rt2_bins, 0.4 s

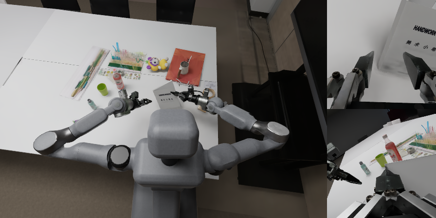R 478 -17 245, 36 92 -12, 84 -38 -38, 1. L 420 137 197, 51 -48 -72, 6 -81 58, 44. Camera -155 27 1206, 46 1 -89, 3 -100 1

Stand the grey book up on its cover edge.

0 110 108 128 157 87 148 255 128 128 128 128 128 128 129
